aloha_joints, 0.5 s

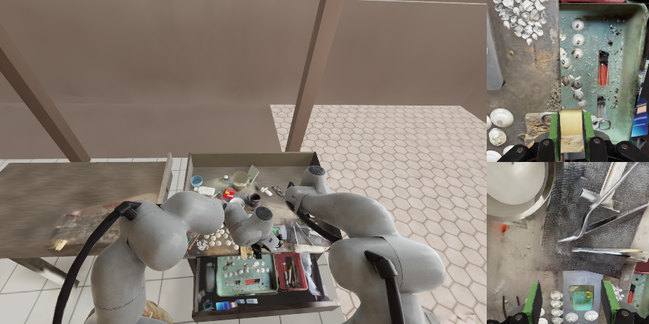R joints 3 11 1 -125 1 136 82, 554 -266 137, 0 0 -100, -98 -21 0, 62. L joints -4 26 -37 -128 26 144 21, 386 -55 39, -4 2 -100, -99 -16 3, 24. Camera -46 10 1099, 70 2 -71, 7 -100 3
[-0.076, 0.452, -0.642, -2.241, 0.455, 2.507, 0.365, 0.28, 0.047, 0.197, 0.024, -2.181, 0.010, 2.375, 1.431, 0.70]

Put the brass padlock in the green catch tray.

[-0.206, 0.446, -0.623, -2.264, 0.483, 2.565, 0.189, 0.00, 0.047, 0.197, 0.024, -2.181, 0.010, 2.375, 1.431, 0.71]
